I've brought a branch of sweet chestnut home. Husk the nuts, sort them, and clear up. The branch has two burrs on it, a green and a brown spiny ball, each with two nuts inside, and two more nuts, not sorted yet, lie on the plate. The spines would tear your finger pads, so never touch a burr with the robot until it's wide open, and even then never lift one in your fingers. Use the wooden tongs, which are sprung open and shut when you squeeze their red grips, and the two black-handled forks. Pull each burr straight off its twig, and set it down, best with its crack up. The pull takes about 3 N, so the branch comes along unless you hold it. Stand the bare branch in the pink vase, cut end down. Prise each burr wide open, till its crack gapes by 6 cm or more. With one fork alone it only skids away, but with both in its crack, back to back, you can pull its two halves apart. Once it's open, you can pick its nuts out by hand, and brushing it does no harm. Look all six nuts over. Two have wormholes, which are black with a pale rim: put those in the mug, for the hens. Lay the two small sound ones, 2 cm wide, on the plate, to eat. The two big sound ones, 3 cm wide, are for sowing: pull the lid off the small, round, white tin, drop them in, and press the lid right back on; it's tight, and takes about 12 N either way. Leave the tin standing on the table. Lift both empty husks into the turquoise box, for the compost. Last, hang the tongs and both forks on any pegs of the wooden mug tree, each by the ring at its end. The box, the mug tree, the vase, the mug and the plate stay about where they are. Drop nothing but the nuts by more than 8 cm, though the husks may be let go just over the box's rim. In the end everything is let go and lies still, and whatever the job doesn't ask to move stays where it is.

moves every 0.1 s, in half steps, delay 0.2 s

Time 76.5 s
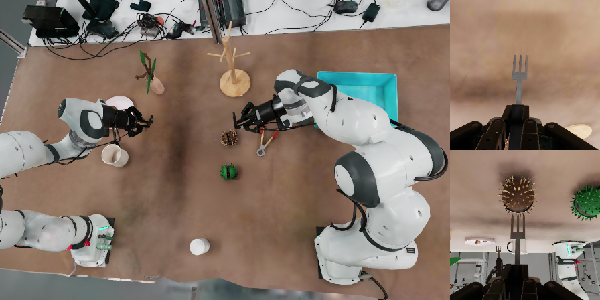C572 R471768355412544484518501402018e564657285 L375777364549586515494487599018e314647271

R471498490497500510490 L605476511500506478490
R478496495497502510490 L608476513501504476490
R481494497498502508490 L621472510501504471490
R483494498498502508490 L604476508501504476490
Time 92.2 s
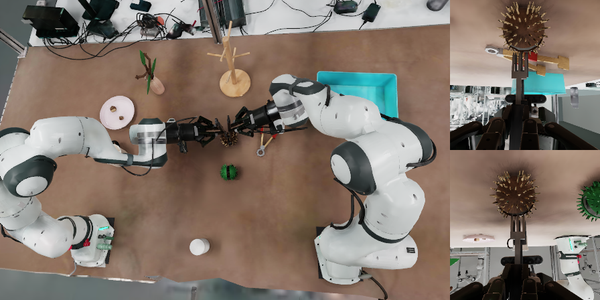C572 R464774354409538484517499402018e563663292 L458773352592536515484500599018e336665297

R494490504502502505490 L503504508
R494490504502502505490 L504502506
R494490504502502505490 L504502506
R494490504502502505490 L504502505
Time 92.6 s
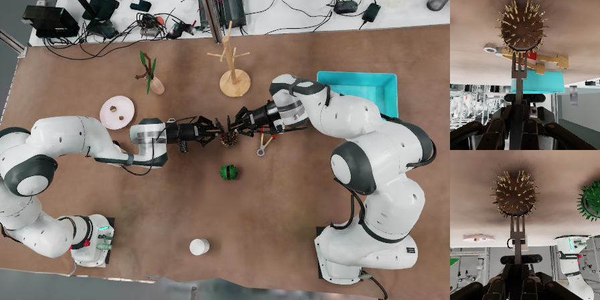C572 R464774354409538484517499402018e563663292 L458773352592535515484500599018e336665297

R493490505502502505490 L504502505
R494490504 L504502505
R496494500 L504502505
R497494501 L504502505
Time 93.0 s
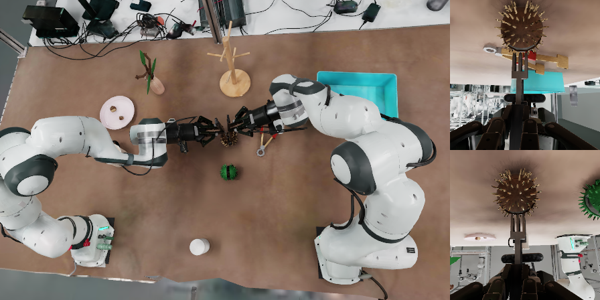C572 R464774354409537484517499401018e563663292 L458773352593535515484500599018e336665297

R497494501 L504502505
R497494501 L504502505
R497494501 L504500505
R499496502 L504500502
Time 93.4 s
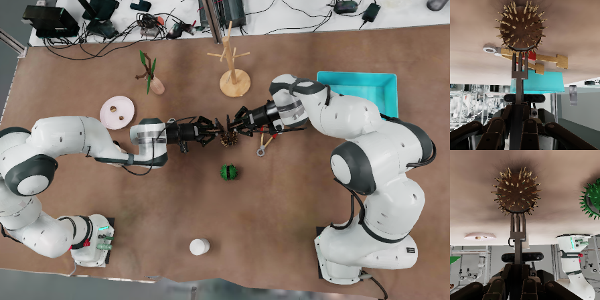C572 R464773354408537485516499401018e563663292 L458774353593535515484500599018e336665297

R499496502
hold
hold
hold
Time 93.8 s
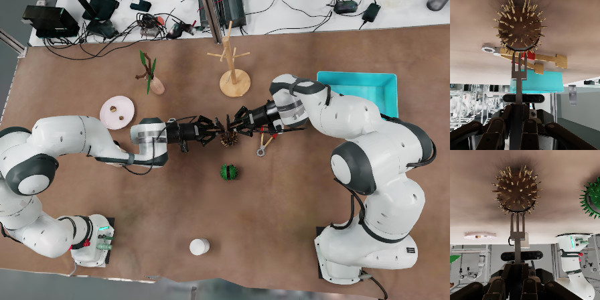C572 R464773355408536485516500401018e563663292 L458774353593534516483500599018e336666298

R500502500 L503504499
R500508500 L503508499
R500514500 L503514499
R500520500 L500518500
R500524500 L500520500
R499526502 L502520501
R500522504 L503514499
R499522506 L503514499
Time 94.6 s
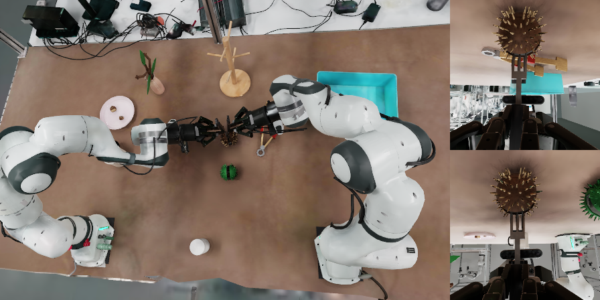C572 R463774354408536484517500401018e563663293 L458776353593534516483500599018e337667299

R500524509 L503516499
R500520509 L503512499
R499516511 L503508499
R499514511
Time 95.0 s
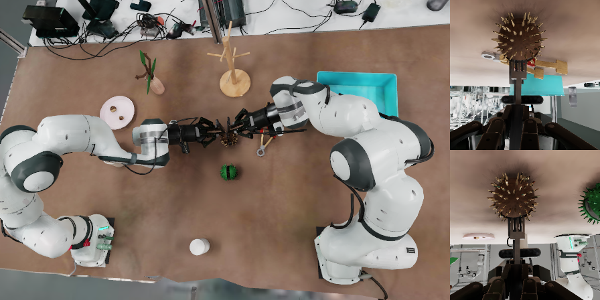C572 R464777353408535484517500401018e564665294 L458779353593534516483500599018e337668300

R499510511
R499510511
R499510511
R499510511
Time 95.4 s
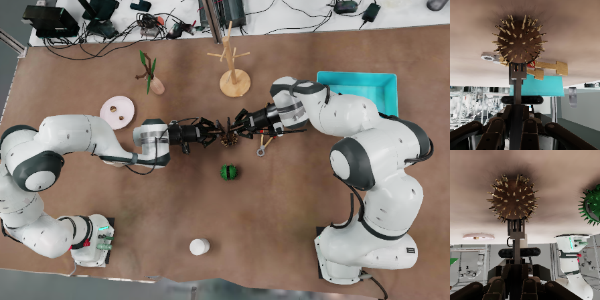C572 R463777353408535484517499401018e564665295 L458779353593534516483500599018e338668300

R499510511
R500510509
R500512509
R501510507
R501510507
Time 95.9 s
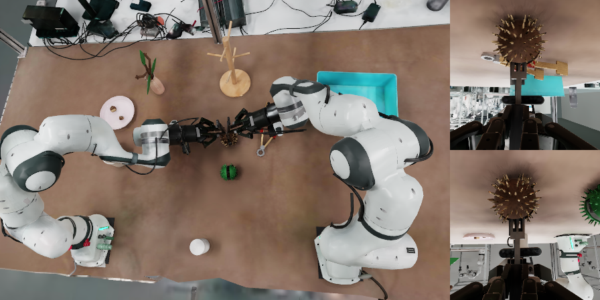C572 R463777354408535484517500401018e564665295 L458779353593534516483500599018e338668300

R501508507
R501508507
R502508505
R502508505
R502508505
R502508505
R502508505
R502508505
R500506504
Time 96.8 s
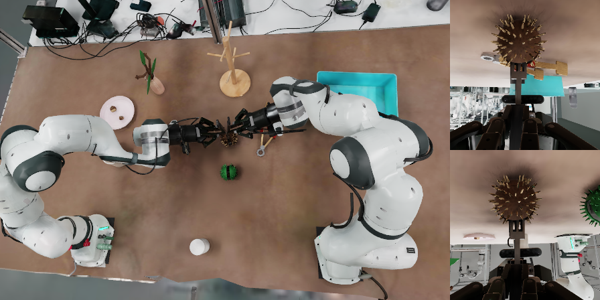C572 R463778354408535484517499401018e564665295 L458779353593534516483500599018e338668300

hold
R496502498
R496502495
R497502496
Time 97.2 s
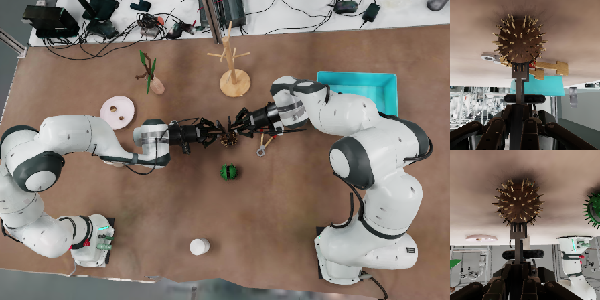C572 R464778355408536485516500401018e564666295 L458779353593534516484500599018e338668300

R497500496
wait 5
R508500497 L489500499
R518502500 L481498497
R524502501 L472500497
R531502500 L467498494
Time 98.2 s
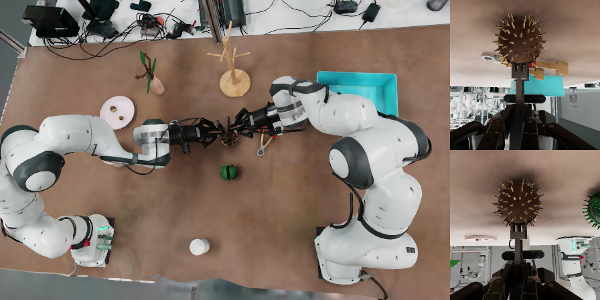C572 R464779355408536485516500401018e563666295 L458779353593535516484500599018e338668300

R534504499 L462502492
R538508497 L456506489
R540508496 L455508488
R546510494 L451510486
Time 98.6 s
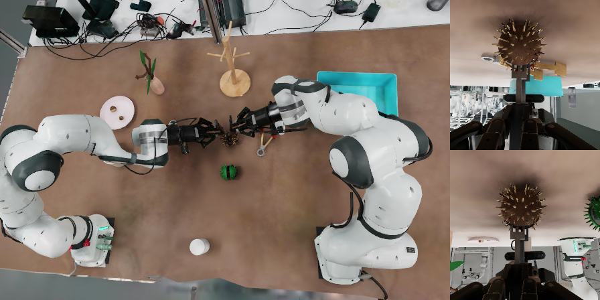C572 R466779357408537486515500401018e564666296 L456780353593534516483501599018e337668300

R550510494 L449512485
R553510493 L447514484504502506490
R556510493 L446514483504502506490
R556510493 L444514482504502506490
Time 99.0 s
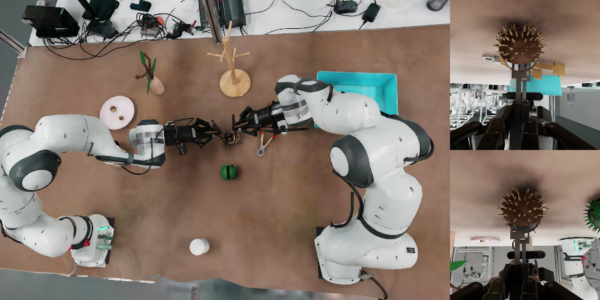C572 R468780358408536487514500401018e564666296 L453780353593533516482501598018e335667300

R546508490 L453512483503504504490
R538504488 L461508484503504504490
R531502487 L469504486504504505490
R530500486 L472502488504504505490
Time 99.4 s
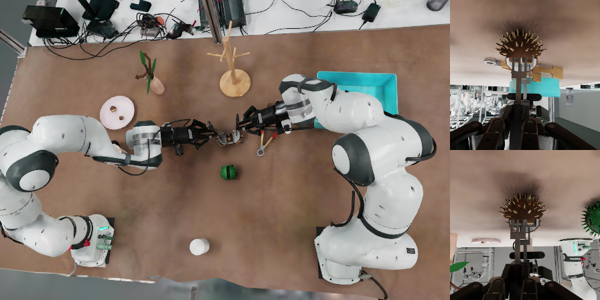C572 R472781358408536487514500401018e566666296 L449781352593533516482502598018e334666300

R522480484 L481482488504504505490
R514462485 L489464490504504505490
R511438483 L494442490504504505490
R506414480 L498426490502504505490
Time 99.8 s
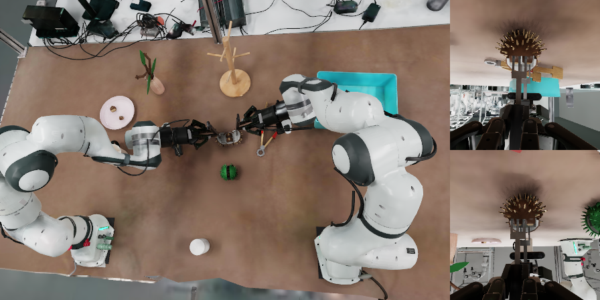C572 R472781359408536487514500401018e566666296 L449780352593533517482501598018e334665299

R503398477 L500416487500504504490
R503392472496496500490 L499412484499504506490
R504392466494496499490 L497412483501504507490
R506396462493496496490 L495414484501504507490
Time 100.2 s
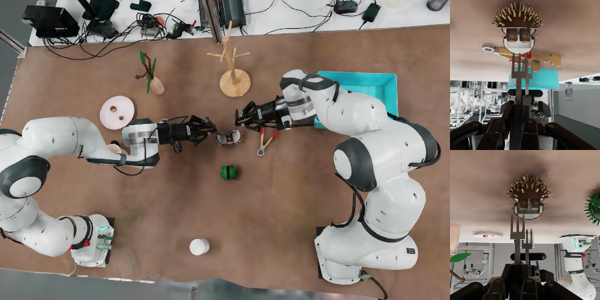C572 R471772360407535487515503401018e565663292 L450770354593532517482500598018e332661294

R510426463493498496490 L493442483501504507490
R515454463493498496490 L489470483501504507490
R516480463492496498490 L486494484499504506490
R516492465492496498490 L488506485498504508490
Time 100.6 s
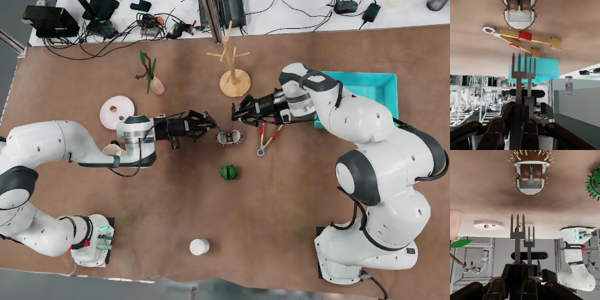C572 R470758360407536488515504401018e565657285 L452757353593532517482499598018e329656288

R514494469491496500490 L489508487499504506490
R515492472492496498490 L490506488499504506490
R514492473494496499490 L489504490501504507490
R514490473494496499490 L489504490501504507490
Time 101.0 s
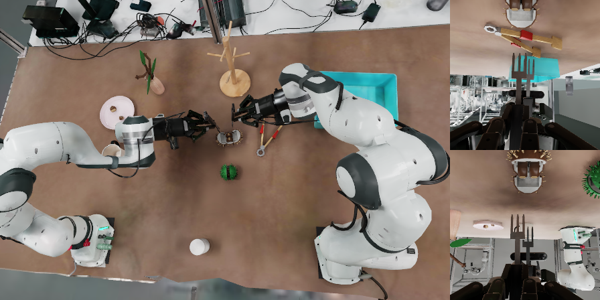C572 R470758359408536487515503401018e565656283 L451757353593532517482500598018e329656287

R514490473494496499490 L489504490501504507490
R514490473494496499490 L489504490499504506490
R514490473494496499490 L491504491499504506490
R514490473494496499490 L491500491
R515492476494498499490 L492500494
R512494481 L492500494
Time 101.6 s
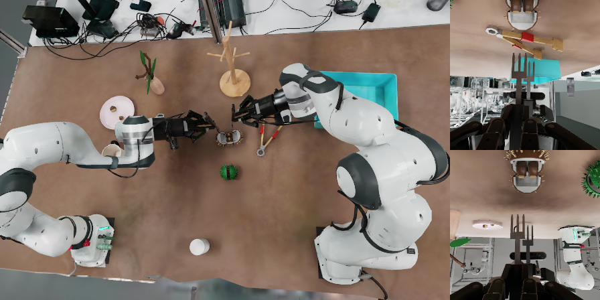C572 R470758358408536486515502401018e565656283 L451758352593533516483500599018e329656287

R506494488 L492500494
R502496492 L492500494
R501498494 L492500494
R500498496 L494498495
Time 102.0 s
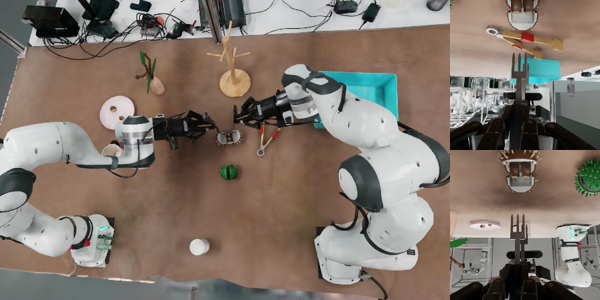C572 R472757357408536486515501401018e565655282 L451758352593534516483500599018e329656287

R500498496 L496498495
R500498496 L497498496
R500498496
hold
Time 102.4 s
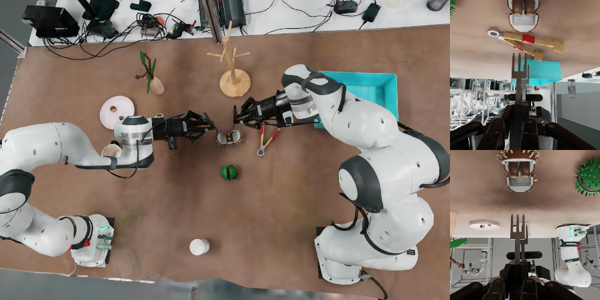C572 R472757356408536486515500401018e565655281 L450757352593535515484500599018e329655286

hold
hold
hold
hold
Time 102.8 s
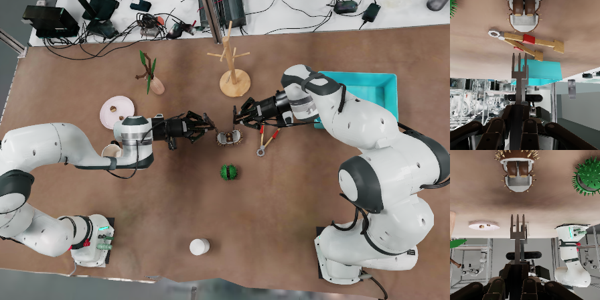C572 R472757356408536485516500401018e565655281 L450757351593535515484500599018e329655286

hold
R501506471500502500490 L499506472500504500490
R501510442500506500490 L496514442500510500490
R501512420500510500490 L493518418500514500490
R499512410503514499490 L492516406503516499490
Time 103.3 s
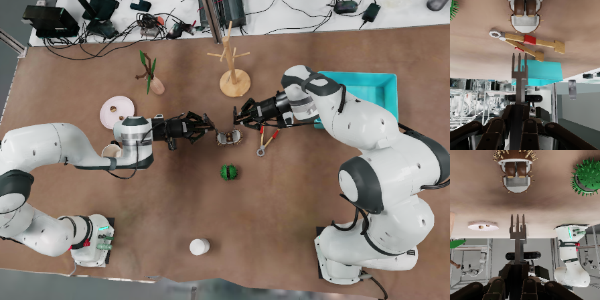C572 R472758354408536485516499401018e565654280 L450758350592535514485500599018e328655285

R501512406507518499490 L492512402505518496490
R505514408508518497490 L493510404505518496490
R506516409509520496490 L498510411505516494490
R505518411510520494490 L503510420505516494490
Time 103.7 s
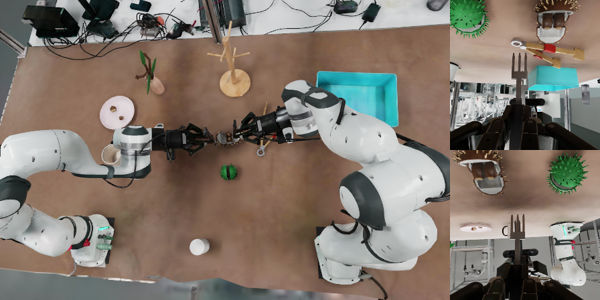C572 R471759340407534487512496401018e564651272 L449762337593537507492501600018e328653282

R504518417510518494490 L506508427505514494490
R501518420511516492490 L513508439504512493490
R498518429510516494490 L519508449504510493490
R495514444512514495490 L523506460504506493490
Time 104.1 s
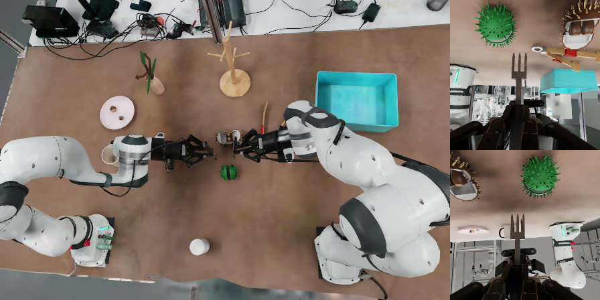C572 R471762325406535493506495400018e561647260 L448766325593538500499501600018e328652280

R491514457512512495490 L531506475504504493490
R486514470512512495490 L537508485504502493490
R483514480509510496490 L539510495504500493490
R484512487509508496490 L538510501504498493490
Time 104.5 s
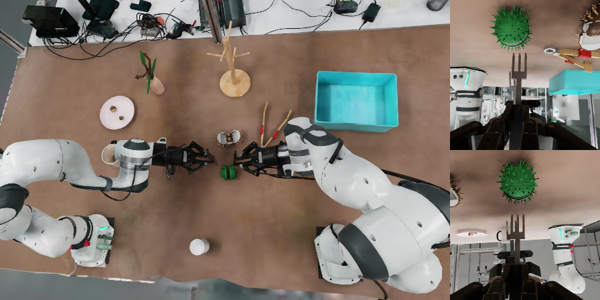C572 R470764315407536498501496400018e559645251 L449767318592538496503501600018e329652279

R483510498508506497490 L535508507502498492490
R482510504508506497490 L531506509502498492490
R478512507508506497490 L529504510504496493490
R476514508508506497490 L527502509504496493490
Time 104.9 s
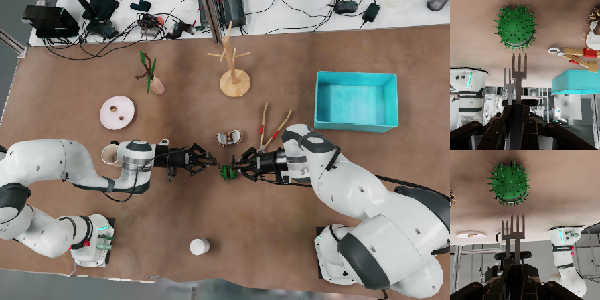C572 R469766311407536499499496400018e558645248 L451768317593537495505501600018e330653280

R474516507508504497490 L525502508503498495490
R478516509506504496490 L525502508503498495490
R481514511505504498490 L524502510503498495490
R482512513505504498490 L525502508503498495490
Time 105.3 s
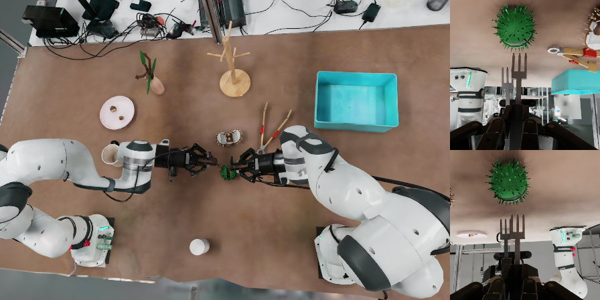C572 R467766310407537500498497400018e558645247 L451768317593537496504501600018e330653281

R484512514505504498490 L525502508503498495490
R484512514505504498490 L523502507503498495490
R484512514505504498490 L523502507503498495490
R484512514505504498490 L523502507503498495490
R485510512 L523502507503498495490
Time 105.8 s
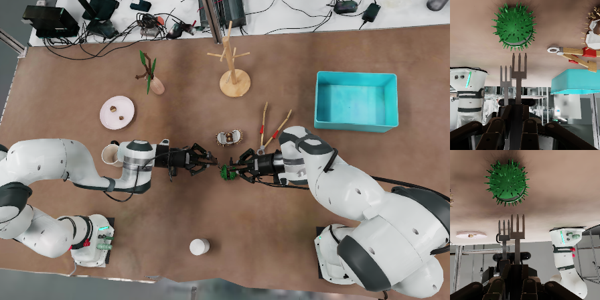C572 R467767310407537501498498400018e558645248 L452768317593537496504501600018e330653281

R487506511 L523502507503498495490
R493502510 L520504508501498494490
R496500507 L514504507
R500498504 L507504508
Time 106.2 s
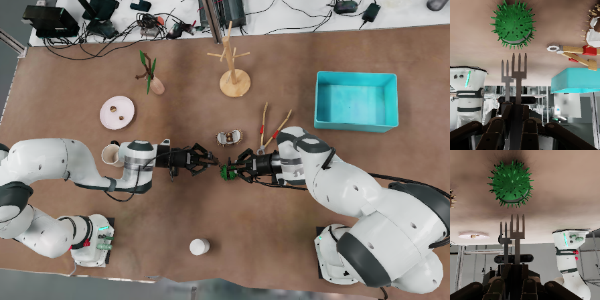C572 R465768311407538503497500400018e557645250 L453768317593536496504500600018e330654281

L503500508
R504496502 L501498507
R504496500 L502496505
R504496500 L502496505
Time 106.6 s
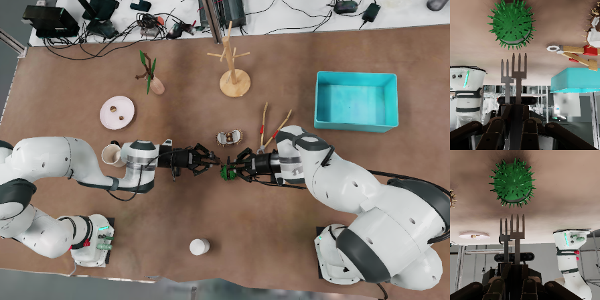C572 R464768312407538503497500400018e557646251 L454769317593536496504500600018e331655283

R504496500 L502496505
R504496500 L500496504
R504496500 L500496504
R504496500 L501496503
R504496500
R504496500
R504496500
R504496500
R504496500
R503496499
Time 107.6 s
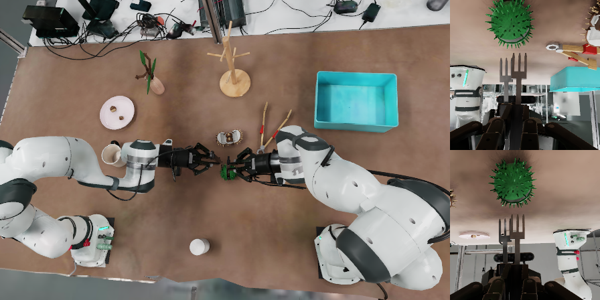C572 R464768312407538503497500400018e557646251 L455769318594535497504500600018e332655283

R504498497
R504498497
R502500496
R502500496
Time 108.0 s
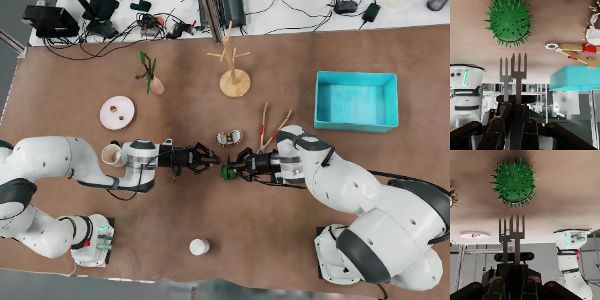C572 R464768312407538503497500400018e557646251 L455768318594534497503500600018e332655283

R502504501500496500490 L503506490501496503490
R500510504500494500490 L506510483501494503490
R500510504500494500490 L506510480501494503490
R497514505500492500490 L502516479500494504490
R495518506500490500490 L500518482500494504490
R493520505498490499490 L497518485501496507490
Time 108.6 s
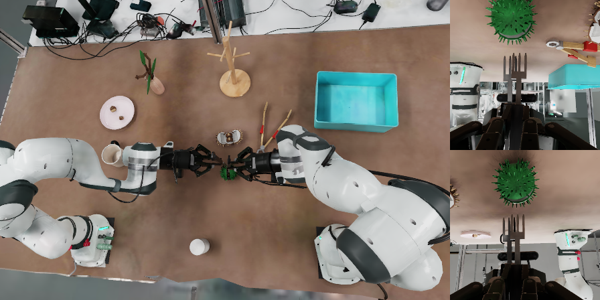C572 R465768313407538503497500400018e557646251 L457768316594533499501500600018e333655283

R492522507498490499490 L497520487501496507490
R492526507498490499490 L499522488501496507490
R493524505498492499490 L498520490501498507490
R493526505499494502490 L499522493499498506490
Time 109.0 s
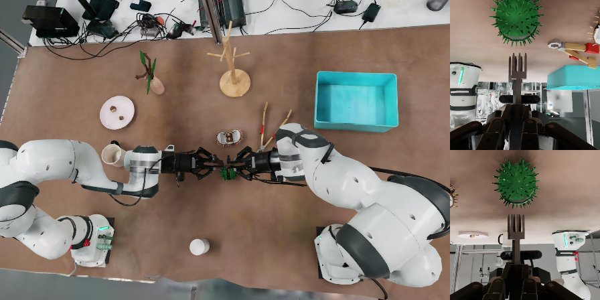C572 R464769313408538501499501400018e557646254 L458770314594533502498500600018e334656283

R493526505499494502490 L500522496499500506490
R494524504 L499518497
R495520504 L500514500
R495516504 L500508500
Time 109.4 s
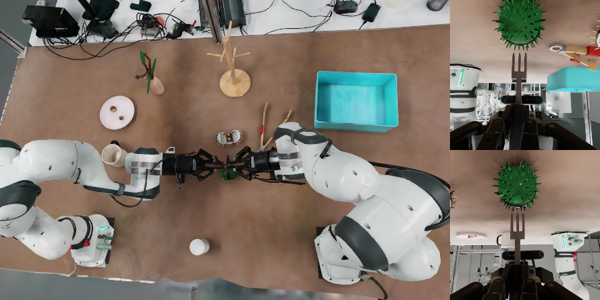C572 R464771314407538500500501400018e557647257 L458772313594534502498500600018e334656283

R496512503 L501506503
R496512503 L501506503
R498512504 L501506503
R499512502 L501506503
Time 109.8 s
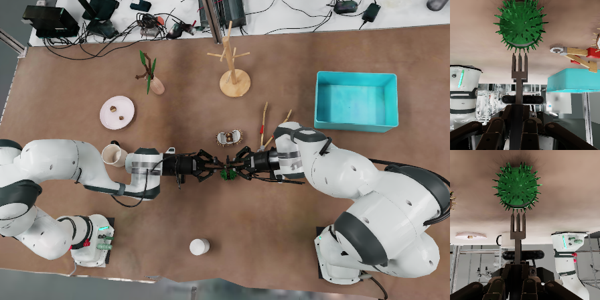C572 R463771314407537500500501400018e557647259 L458772313594534502498500600018e335656284

R499512502 L501506503
R499512502 L500506500
R499512502 L501504498
R499512502 L502504496
R497512501 L500502496
R496508503 L500502496
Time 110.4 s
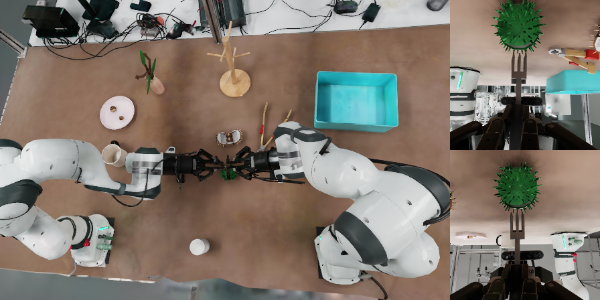C572 R463771314407537499501501400018e557647259 L458773314594535503497500600018e335657284

R497506501 L500502496
L500502496
L500502496
L502500496
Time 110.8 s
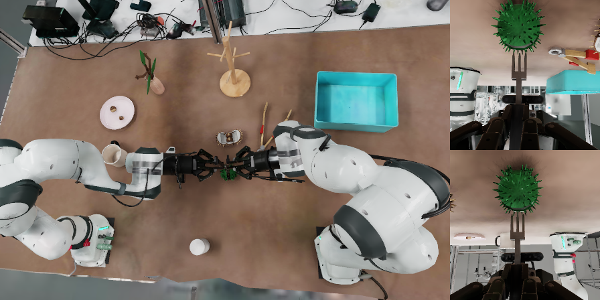C572 R463773314407537498502500400018e558648262 L458773314594535503497500600018e335657284

hold
hold
hold
hold
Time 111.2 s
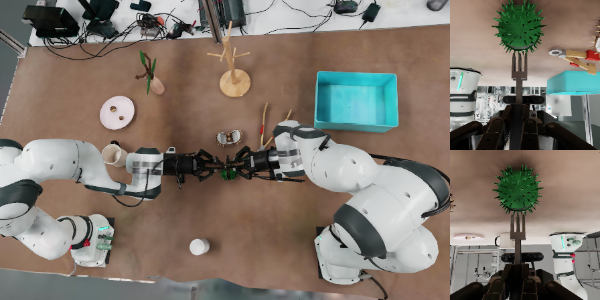C572 R463773314407537498502500400018e558648262 L458773313593536502498500600018e335657284

R500504500 L498504499
R500510500 L500510500
R500514500 L500516500
R498518499 L500518500
R497522501 L499520502
R498522504 L501520503
R498516504 L500514504
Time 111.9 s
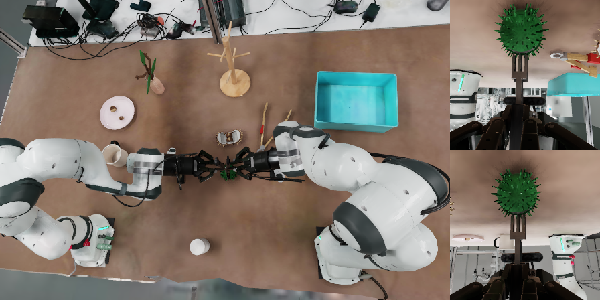C572 R463775314407538497503500400018e558648264 L458776313593537502498500600018e336658285

R498516504 L501512507
R498518504 L501512507
R498514504 L500508509
R498508504 L500506509
